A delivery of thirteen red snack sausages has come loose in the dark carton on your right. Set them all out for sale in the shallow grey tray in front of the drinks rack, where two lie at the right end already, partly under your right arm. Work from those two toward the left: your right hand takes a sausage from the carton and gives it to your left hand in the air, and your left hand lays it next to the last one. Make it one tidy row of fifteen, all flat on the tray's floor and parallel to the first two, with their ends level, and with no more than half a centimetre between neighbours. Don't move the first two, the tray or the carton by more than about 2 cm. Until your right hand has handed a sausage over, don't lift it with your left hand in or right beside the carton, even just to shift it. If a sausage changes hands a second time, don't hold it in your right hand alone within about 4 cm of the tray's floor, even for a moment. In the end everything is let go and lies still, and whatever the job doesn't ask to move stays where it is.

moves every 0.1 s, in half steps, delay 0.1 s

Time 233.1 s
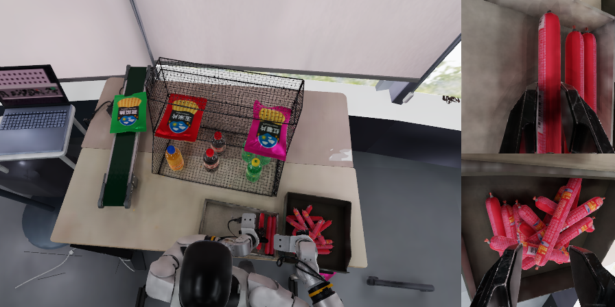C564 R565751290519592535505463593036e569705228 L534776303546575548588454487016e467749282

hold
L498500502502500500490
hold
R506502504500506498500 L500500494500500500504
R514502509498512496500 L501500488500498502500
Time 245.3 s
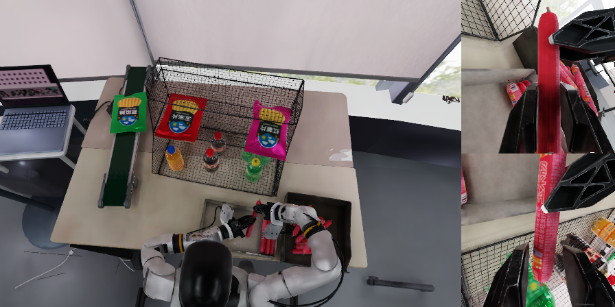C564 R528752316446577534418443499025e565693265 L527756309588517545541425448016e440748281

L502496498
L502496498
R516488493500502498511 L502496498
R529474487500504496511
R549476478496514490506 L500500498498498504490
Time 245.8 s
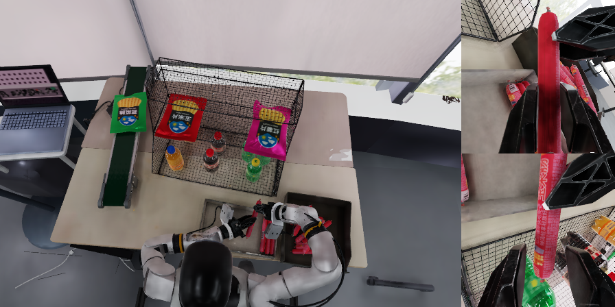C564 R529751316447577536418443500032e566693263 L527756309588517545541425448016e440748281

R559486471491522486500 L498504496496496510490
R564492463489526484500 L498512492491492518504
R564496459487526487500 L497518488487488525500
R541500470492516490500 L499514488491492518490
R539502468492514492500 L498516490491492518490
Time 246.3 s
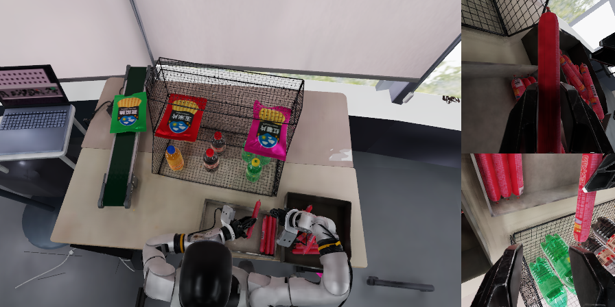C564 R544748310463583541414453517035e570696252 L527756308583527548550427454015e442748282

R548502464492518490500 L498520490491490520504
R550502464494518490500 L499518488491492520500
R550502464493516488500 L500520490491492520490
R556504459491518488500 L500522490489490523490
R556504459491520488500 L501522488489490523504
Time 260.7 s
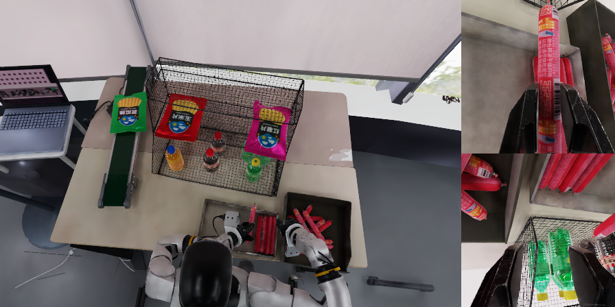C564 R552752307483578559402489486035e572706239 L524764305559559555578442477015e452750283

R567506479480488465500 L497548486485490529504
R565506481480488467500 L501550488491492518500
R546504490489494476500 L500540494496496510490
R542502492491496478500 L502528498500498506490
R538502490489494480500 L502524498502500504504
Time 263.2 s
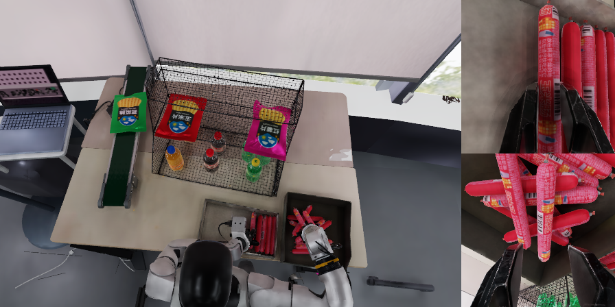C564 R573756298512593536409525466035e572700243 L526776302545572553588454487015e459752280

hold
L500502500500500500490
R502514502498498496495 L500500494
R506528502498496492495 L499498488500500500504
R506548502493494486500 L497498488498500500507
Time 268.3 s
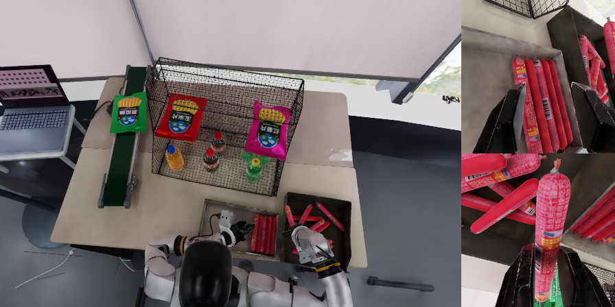C564 R559756300495589544403505478015e572704241 L523759305573544552565432466038e443749281

R409508490512516543490 L490486504509506484500
R409512488512516543490 L492488502509504484500
R411514488512516543490 L492488500509504484500
R415516490510514544490 L492490500509504486500
R422514492510514540490 L494492500509506486500
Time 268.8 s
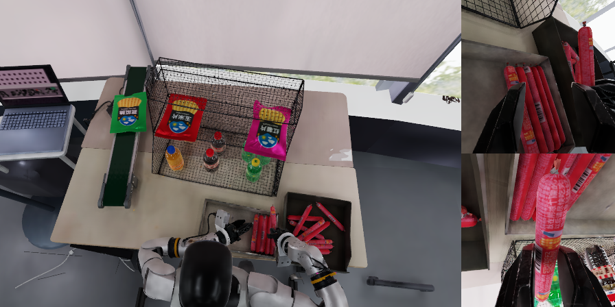C564 R541758299475579556403476490015e572711235 L521756305580531551554427459038e438748279

R446512492505508528490 L496494500508504490500
R456512492505506522490 L496500502506502492500
R460512492505506522490 L496500500506502492500
R458510492505506522490 L496502500506502494500
R470506491503502514490
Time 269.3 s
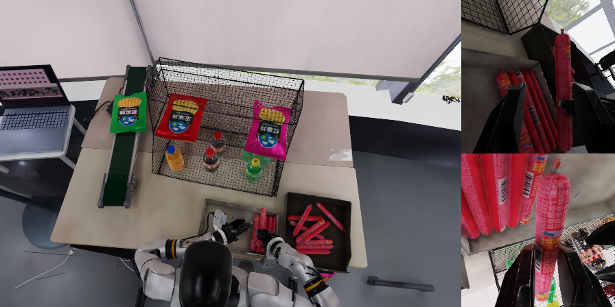C564 R530760299464568564410457496015e570718231 L520754305584522549546424454038e435748277

R472506491503502514490 L498504498502502498500
R474506493503502514490 L498506498502502496500
R472504493503502514490 L496506498
R472504493503502514490e485530487 L498504498504502496500
R472504491503502514490e483532485
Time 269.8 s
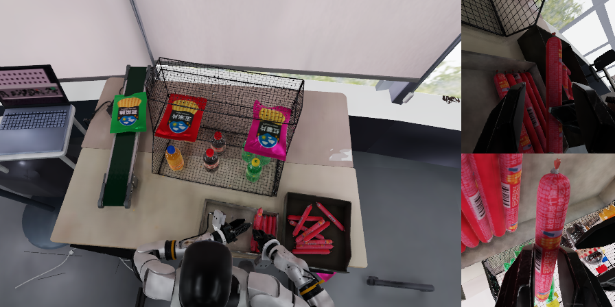C564 R526761299461563567414449499015e569723230 L520754305586518548543423452038e435748276

R472504491503500514490 L500502498504502496500
R475504489500498510490
R482500491500496506490
R486498493
R488498493 L498504500
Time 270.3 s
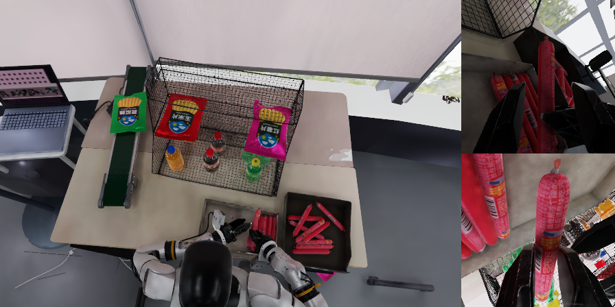C564 R524762299459559569417444500015e566727228 L520754305587515548541423450038e434748276

R488498493
R488498493
R490498494
R494498494
R496500496
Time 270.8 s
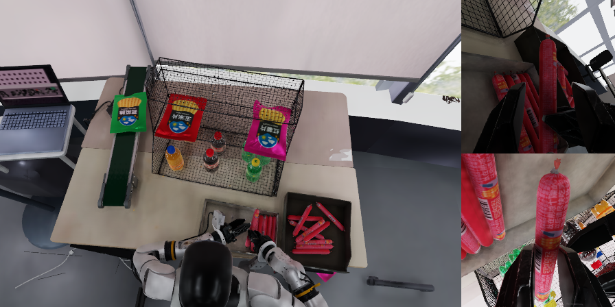C564 R523761298458559569418443498015e566727228 L520754305587515548541423450038e434748275

hold
hold
hold
L510500508500498500500
L521500515502496498500
L531502523502494498500
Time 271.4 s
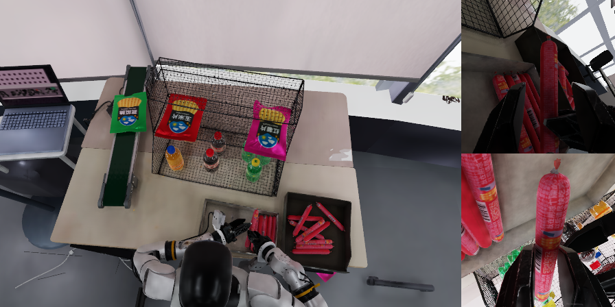C564 R522761298457559569418443498015e566727228 L521754305586515548541423451038e435749276

L533502529504494498500
L531502527504496500490
L525502523502496500490
L515498515502498500476
L506496510500498500480
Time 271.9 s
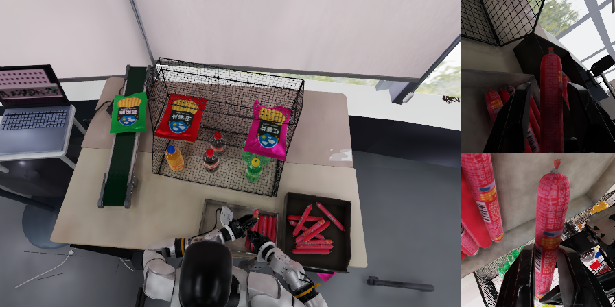C564 R522761298457559569418443498015e566727228 L528755310585513551541424451024e442751278

L502496506500500500490
L500498506500498500493
L500498506500498500493
L500498506500498500493
R500500500500500500514 L498498506
R500500500500500500510 L498498506
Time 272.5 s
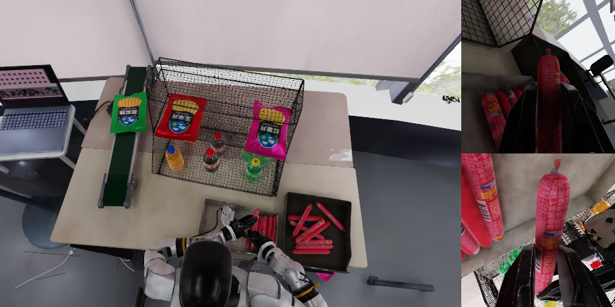C564 R522761298458559569418443498017e566727227 L528755310585513551541424450017e443751278

R500500500500500500506
L502496496
L502498496
L502498496
R508490490500500500512 L502498496
R513482479500500500512
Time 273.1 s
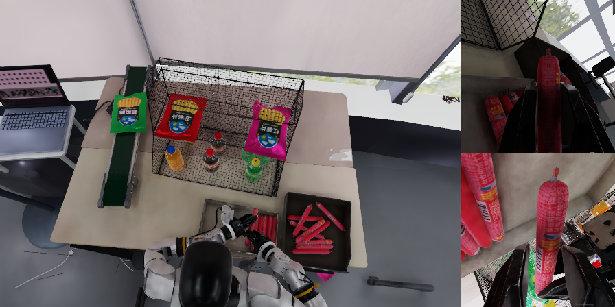C564 R522761298458559569418443498027e566727227 L528755311585513552542424451017e443751278

R526480491496510494506 L498500498498500502490
R533480511493518488500 L496504500496498506490
R547484522487528483500 L490510502493496514490
R557488523485532481500 L486514505489492521490
R565488523483536481500e515490527 L482518505485490525490
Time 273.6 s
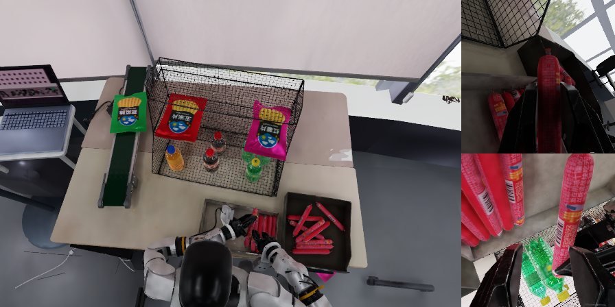C564 R530758298471566569413451511036e568721227 L527756311583518553546425453017e443750279

R573490521483538481500e513490527 L480520505483488529490
R579492518483538479500 L480524505483488533490
R585494516483538479500 L482526505481488533490
R587494516483538479500 L486528505481488533490
R589494516483538479500 L488528505481488533490
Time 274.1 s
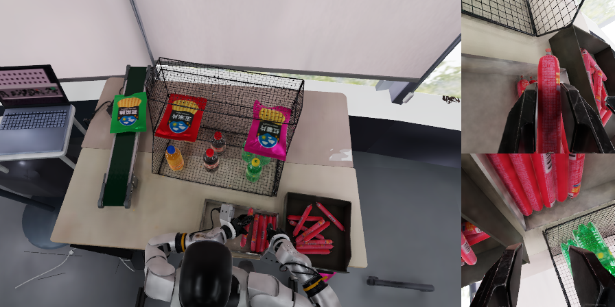C564 R545757301501577564413470538036e571717233 L523760312571543555566433467017e444748283

R591494516485538479500 L490530504482488535490
R593496514485538479500 L490534506482486535490
R591500512485538477500 L492536506482486535490
R589502510485538477500 L492540506482484535490
R582504508485538479500 L498544504487488525490
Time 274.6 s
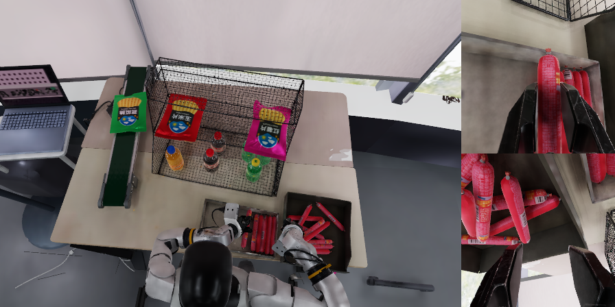C564 R564757304530582549422491562036e573711241 L522766312553565554583448481017e451747287

R574504505487534483500 L502544504493492514490
R552504504491524488500e499484526 L500534504496496508490
R540504502494520490500 L504526504e509516482
R534502502496518490500 L506526502e507518478
R540504498491520488500 L506522504
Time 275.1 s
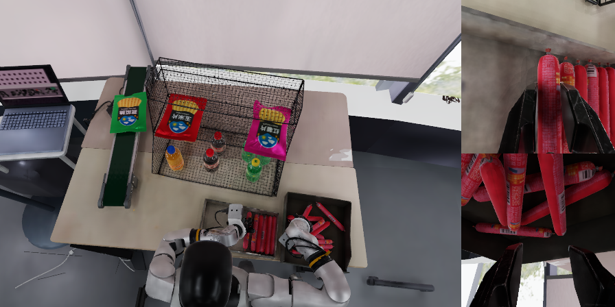C564 R574758305547581536434505575036e573706248 L523774312546573551588454487017e456748286

R538506498494518490500 L502518508
R530506497494514492500 L502512504
R528506495494512492500 L502508500
R528498503498510490500 L500504500
R530496505497512488500 L500504500
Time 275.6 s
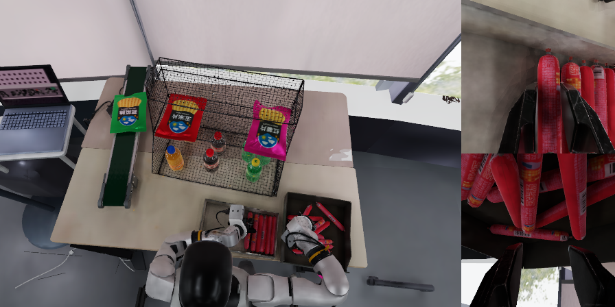C564 R579760305552581528441511580036e573707251 L524776312545572552588454487017e457749284

R530494505497512488500 L500504500
R528494507497512488500 L500506500
R524492505498508490500 L498504500
R518490505500506492500e498490508 L498504498
R516488503502504494500e498482504 L498504498e500506490
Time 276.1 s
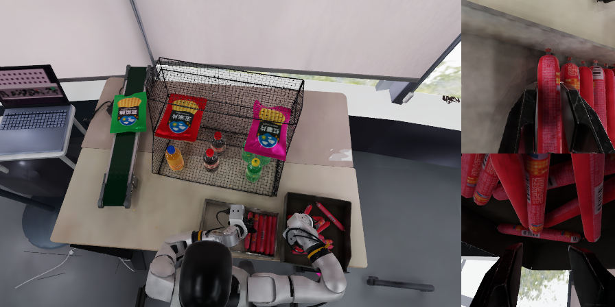C564 R582761305558579521446517583036e574711253 L524776313546572552588454487017e457749284

R512490503504504498500 L498504498
R508492504 L498504500
R508490506 L498504500
R506490506 L498504498
R504492506 L498504498
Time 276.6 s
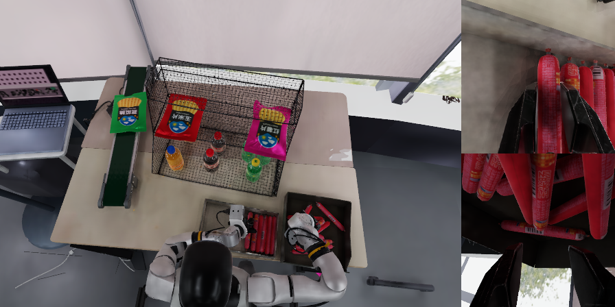C564 R583761305559578521447517583036e573709254 L524776312546572553588454487017e457750283

R502494504
R500496502
L498504498
L498504498
L498504498
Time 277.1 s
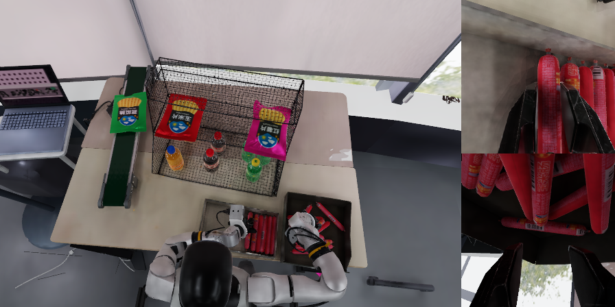C564 R584760306560577521448517584036e573709254 L524776312546572553588454487017e457750283

R495506512498492502500 L496498494500502500506
R487510527498486504500 L493494488
R482522539494474508500 L495494488500502500514
R484528543492466510500 L502494494
R490536537490462510500 L504494498500500500496
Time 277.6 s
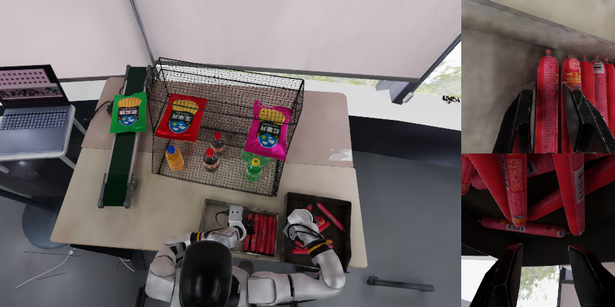C564 R581762312553581527439514578036e573712256 L524776311546572552588454486025e456750282

R493540530488460511500 L500498500500498500492
R497538520488460511500 L499494480
R499536514491462512500 L496492462
R504536508492474508500 L498488456
R506536510496486502500 L500486460
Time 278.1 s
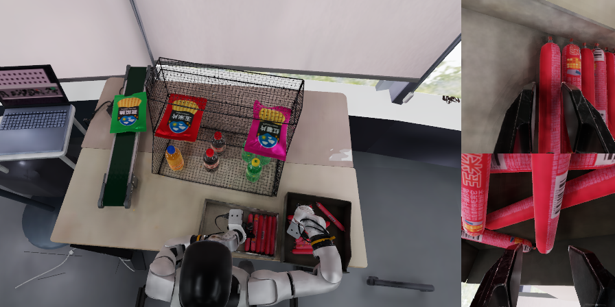C564 R579769318535587535419510557036e573715260 L523776307545573552588455487020e457751281

R508532510498494500491 L509484478502502498508
R510526510498498498491 L516484489502502498508
R508514506498498498489 L516488495
R506506502498498498493 L512492497
R502502500500498498483 L508490500
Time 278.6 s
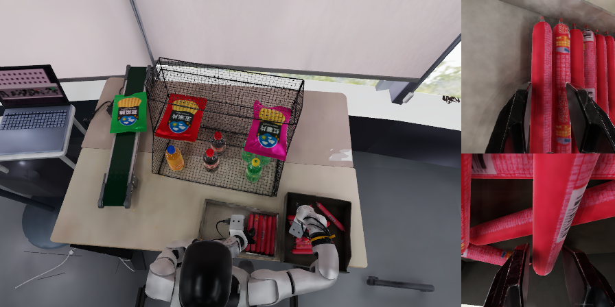C564 R581775319533588535417509554023e572718262 L524775302545573551588455486027e458752279

R500500502500498498486 L506488502
R498500502500498498492 L500480502
R500500500500498498492 L498474502
R498484502500498498492 L498460504505504486500
R498468502 L498452506507508480500
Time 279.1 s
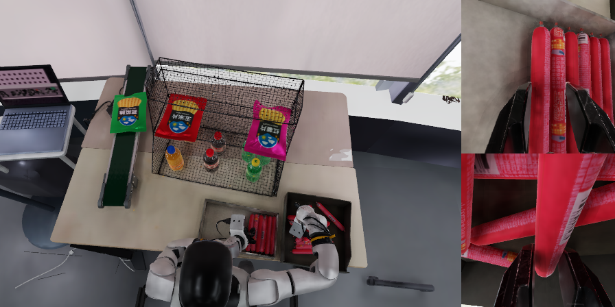C564 R581774319533588535416510554016e572718262 L524772303545572552588456485027e458752280

R500448500 L500444504511514471511
R496436500 L502440500512516465511
R494446502 L502456500509512474506
R492462502 L504472498505506486500
R494476500 L506486500502502494500
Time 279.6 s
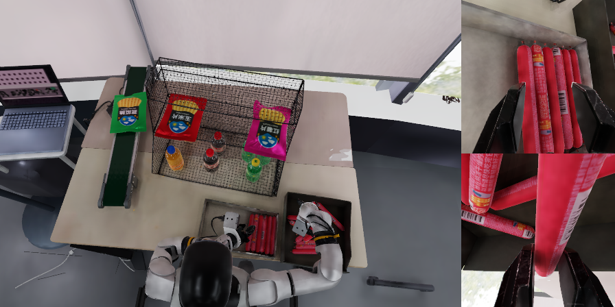C564 R581764320534587535416512553016e572713261 L523764303560560552579443475038e451751281

R498478500 L504490500
R496478500 L504492500
R496478502 L504492500
R498480502 L502492500
R496484502 L502496500
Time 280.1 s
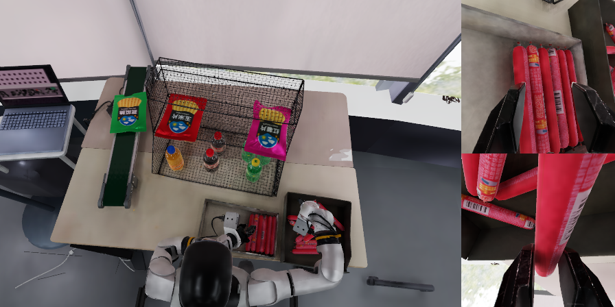C564 R581760320534587535416512553016e572711261 L523763303561559552578442475038e451751281

R498490500
R498494500
R498494502
R500496502
R500496502
hold
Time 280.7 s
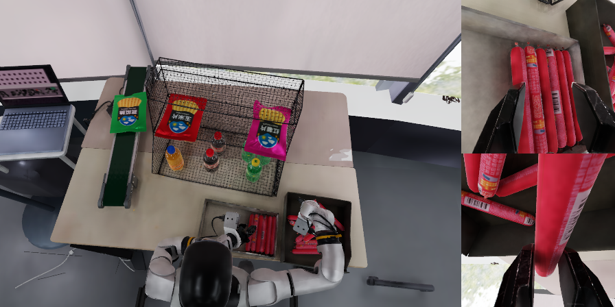C564 R581759320534587535416511553016e572710261 L524762303562559552577442475038e451751281

hold
hold
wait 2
R484494501508496506490 L496496502502500496500
R470488501515492511490 L492490504504502492500
R446482502523486517490 L486484507507504486500
